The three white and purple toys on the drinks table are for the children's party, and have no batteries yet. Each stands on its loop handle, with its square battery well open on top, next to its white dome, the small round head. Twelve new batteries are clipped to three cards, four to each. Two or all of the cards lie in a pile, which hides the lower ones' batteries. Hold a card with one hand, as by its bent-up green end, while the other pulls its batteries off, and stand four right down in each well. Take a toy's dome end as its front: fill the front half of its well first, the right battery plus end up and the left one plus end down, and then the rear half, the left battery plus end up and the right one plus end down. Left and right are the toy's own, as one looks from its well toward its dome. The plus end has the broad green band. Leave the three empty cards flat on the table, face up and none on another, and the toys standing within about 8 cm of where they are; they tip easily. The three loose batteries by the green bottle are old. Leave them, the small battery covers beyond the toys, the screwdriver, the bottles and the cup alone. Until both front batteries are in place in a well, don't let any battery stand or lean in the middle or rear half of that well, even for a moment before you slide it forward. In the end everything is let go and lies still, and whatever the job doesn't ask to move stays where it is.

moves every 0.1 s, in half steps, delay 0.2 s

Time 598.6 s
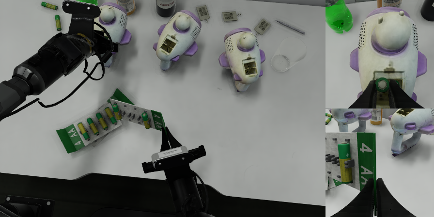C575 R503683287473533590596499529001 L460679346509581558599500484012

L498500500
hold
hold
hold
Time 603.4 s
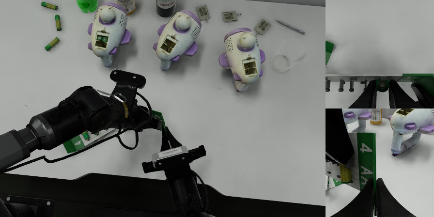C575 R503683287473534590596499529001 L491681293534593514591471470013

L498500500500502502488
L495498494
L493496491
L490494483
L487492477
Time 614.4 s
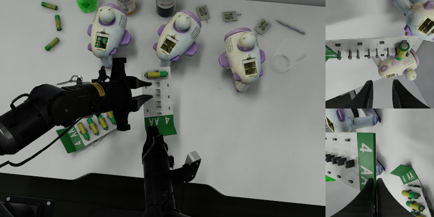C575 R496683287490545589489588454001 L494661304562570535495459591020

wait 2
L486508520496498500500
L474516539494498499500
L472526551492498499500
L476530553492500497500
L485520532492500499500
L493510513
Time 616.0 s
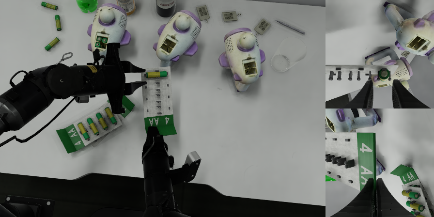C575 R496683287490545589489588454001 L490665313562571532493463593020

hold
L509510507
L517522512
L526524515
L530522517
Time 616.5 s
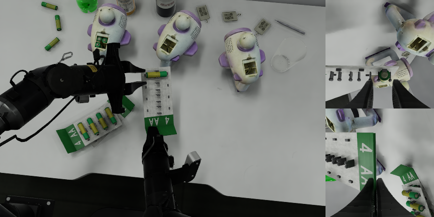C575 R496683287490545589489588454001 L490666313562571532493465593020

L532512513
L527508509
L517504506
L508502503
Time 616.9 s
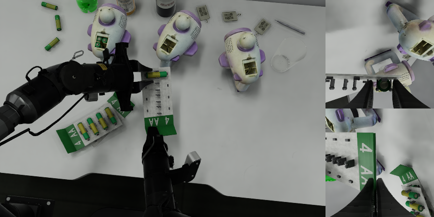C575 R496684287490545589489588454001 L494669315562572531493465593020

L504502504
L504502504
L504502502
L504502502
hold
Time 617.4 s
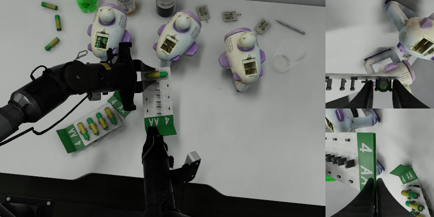C575 R496684287490545589489588454001 L495670316562571532493465593020

hold
hold
hold
hold
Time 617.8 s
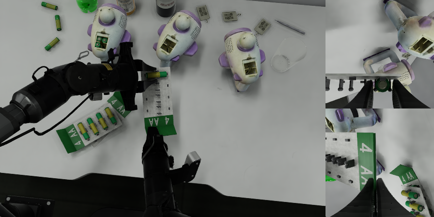C575 R496684287490545589489588454001 L496670316562571533493464593020

L500500500500500500480
L500502500500500500480
L498500500500500500488
L498500500500500500488
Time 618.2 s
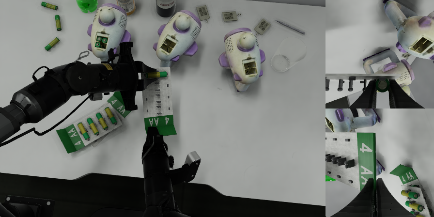C575 R496684287490545588489588454001 L496670316562571533493464593013

L500500500500500500488
L502496498
L502490496
L503484494
L507476489
L497460490508502497490
L487442489512504497490
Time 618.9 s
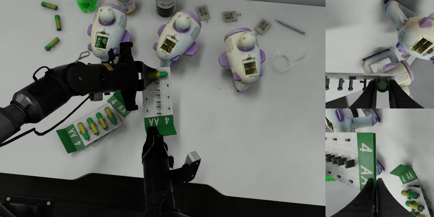C575 R496684287490545589489588454001 L496670316562571533491465593013

R518506498497494492499 L477444496525514505490
R533520492490486487499 L470452503534522516490
R571540490485476475499 L463468512541528528490
R600552491480472468499 L458480519544532535490
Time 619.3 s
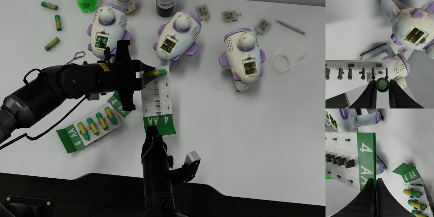C575 R496683287488544589491589455001 L495664315563569536494458591013

R619566489474472463499 L456484521543534540490
R627574488470474463499 L456484523543536541490
R621580486466478466499 L457484527543536543490
R615582485464482468499 L457484529543536543490
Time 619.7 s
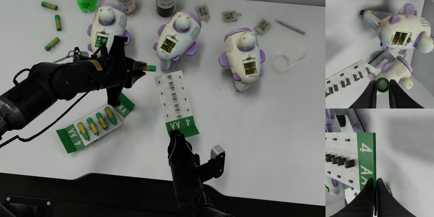C575 R512690286485556582511583445001 L489662318557572540518442579013

R587574486467486474499 L457486529541536544490
R563564487470488479499 L459488529539536546490
R535552488478492486499 L459490529537536546490
R519550488485494492499 L457492531536536548490
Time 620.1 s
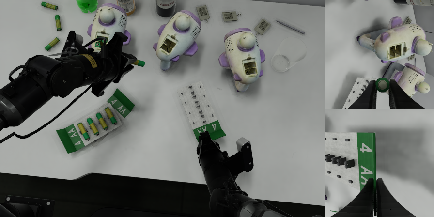C575 R529701285489571569528569434001 L483662322548575545546435560013

R513544489491498495499 L455496531532536549490
R511536489494500499499 L455498533532536551490
R511526493 L457504533528536553490
R511520495 L457506533528536553490
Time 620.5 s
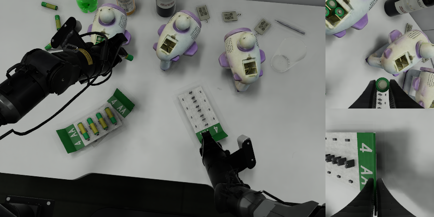C575 R531708284489576564534564431001 L477662326539577550571440537013

R513516494 L457508533526536553490
R513512492 L457508533524536554490
R513510492 L460508535522534554490
R513510492 L460508535520534556490
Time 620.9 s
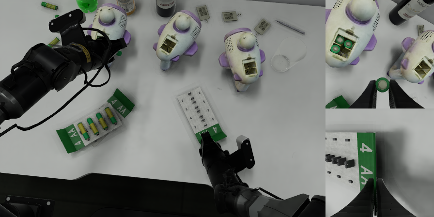C575 R531709285488576564534564431001 L471664331529580553590459513013

R513510492 L461510532518532552490
R511508495 L465512530515532549490
R508506497 L473514525510524537490
R504502500 L478516523505516530490
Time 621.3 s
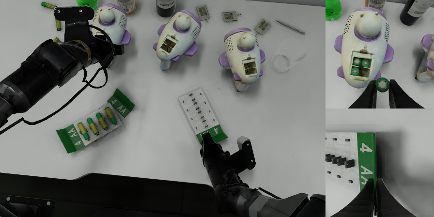C575 R532710284489576564534563430001 L466667335517581557599485492013

L484506516504508518490
L487498511503504510490
L491492507503502506490
L491492507
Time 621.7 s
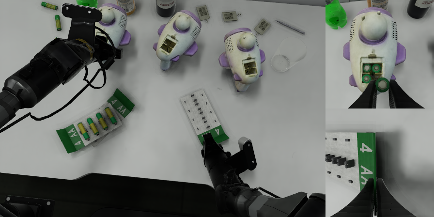C575 R533711284490577563534562430001 L464671338512581557598498482013

L493492507
L493492507
L492494505
L494496503
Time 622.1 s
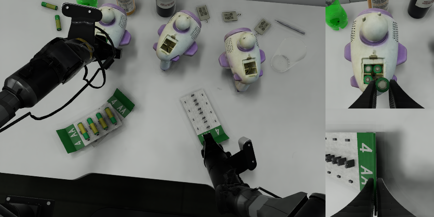C575 R533711284490577563534562429001 L463670338511581557598499482013

L498498502
hold
hold
hold
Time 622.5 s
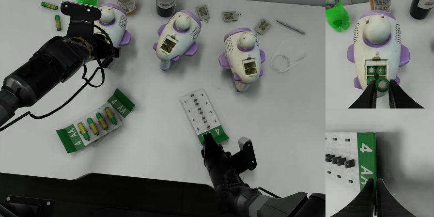C575 R533711284490577563534562429001 L463670339510581558598501482013

hold
R500500500500500500514 L502502504500500500504
R500500500500500500509 L505504509
R500498496500500500505 L505510509
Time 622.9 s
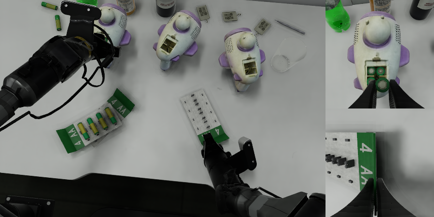C575 R533711284490577563534562430003 L463670339510581558598501482013

R501494494 L503516506
R502484486 L500518502
R504474477 L500518502
R504464465 L500520500
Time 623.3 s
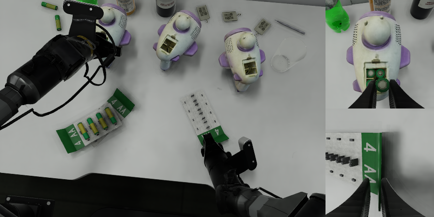C575 R533710284490577563534562430010 L463671340510581557598502481013

R503458457 L500524500
R503448457 L500524498
R504440459 L498524498
R503458470 L496520496
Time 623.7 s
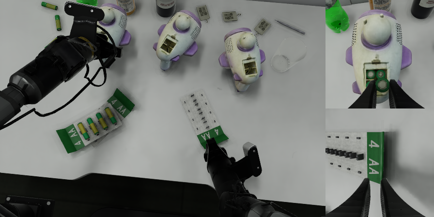C575 R534704279490576565534564430010 L463673340510581558598502481013

R500480480 L495516494
R493494491 L497514494
R489498495 L499514492
R490498497 L499520492
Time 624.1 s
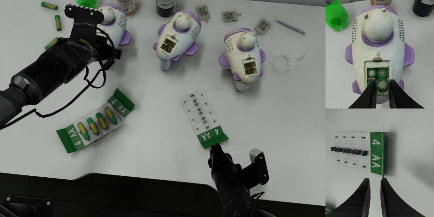C575 R536698276492576564533563430010 L462675340510581558598502481013

R490496497 L499526492
R492496497 L499528494
R494498499 L500528496
R496498500 L502522496
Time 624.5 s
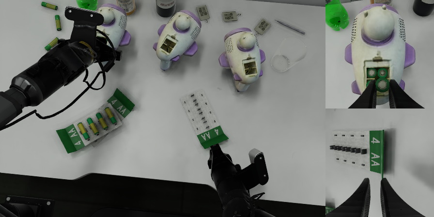C575 R535698275491577564534563430010 L462677340510580559598502481013

L502516496
L500510496
L500508496
L502508496
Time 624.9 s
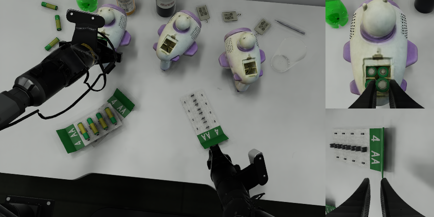C575 R535697275490577563534563430010 L462679340509581558598502481013

L502508496
L500506496
L500506498
L500504498
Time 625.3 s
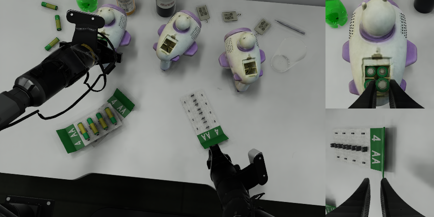C575 R534697275490577563533563430010 L462679340510581558598501481013

hold
hold
hold
L500502498500500500514
L500502498500500500507
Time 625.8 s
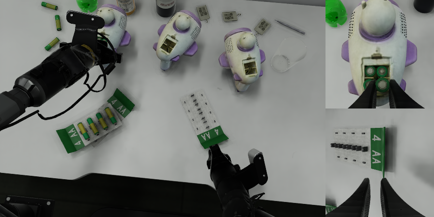C575 R534697275490577563533563430010 L462680340510581558598501481013

hold
L500496502
L500496502
L502496502
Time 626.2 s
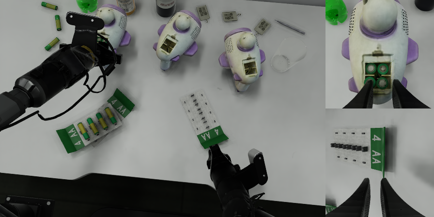C575 R534697275490577563533563430010 L462680339510581558598501482020

L502496502
L497482492500502498500
L492468483
L476462450492506497500
L459464420483508496500
L441488388471510495500
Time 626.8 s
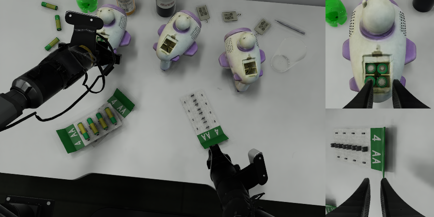C575 R534697275490577563533563430010 L462678338511581558598501480020

L433506367465510494500
L430526357460510488500
L431536353458508485500
L436546356459500476500
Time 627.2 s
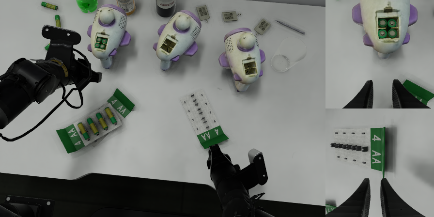C575 R534697275490577563533563430010 L452675321516588545597494476020

L440550358460494470500
L447552367466482462500
L456552376469474457500
L469546399475464457500
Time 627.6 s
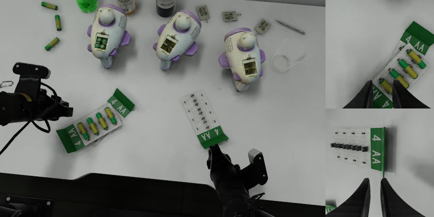C575 R534697275490577563533563430010 L439683298526593526596478482020

L481540418481458456500
L491534439485454457500
L497530452487452459500
L504524467488458461500
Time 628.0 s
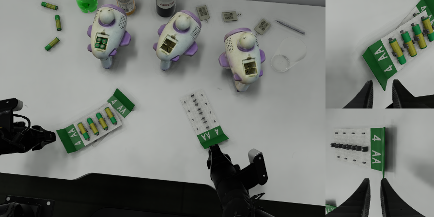C575 R534697275490577563533563430010 L431692281541589520590457509020

L509520477488462461500
L515514488488474465500
L518510496490482469500
L516502500494490479500
